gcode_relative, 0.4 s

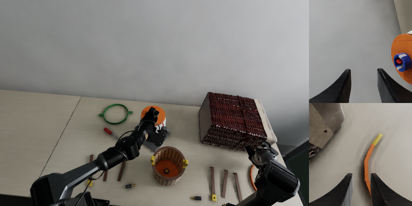R 291 -543 53, 19 -35 -92, -87 -50 1, 21. L 325 43 376, 87 -38 -32, -25 21 -94, 32. Camera -111 36 962, 66 2 -75, 6 -100 3

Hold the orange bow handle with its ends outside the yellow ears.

T1 G91 G1 X1.9 Y-7.4 Z-17.4 A0.0 B0.0 C0.1 S18.2
T2 G91 G1 X0.0 Y0.0 Z0.0 A0.0 B0.0 C0.0 S30.7
